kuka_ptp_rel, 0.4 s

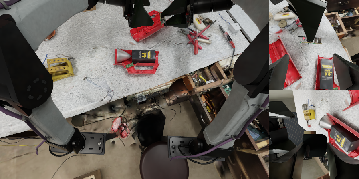R joints -3 124 107 -49 -65 20, 453 -93 181, 22 90 -39, 2 -40 -92, 42. L joints -14 113 95 -19 64 32, 441 -26 215, 13 -96 -26, -99 -14 3, 86. Camera 52 0 543, 31 3 -95, 4 -100 -2

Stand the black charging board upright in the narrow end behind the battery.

R: PTP_REL {A1 0.07, A2 0.07, A3 0.09, A4 0.13, A5 0.03, A6 0.16}
R: GRIP(0.0)
L: PTP_REL {A1 -3.89, A2 4.65, A3 6.30, A4 -2.66, A5 -1.75, A6 1.22}
L: GRIP(87.0)
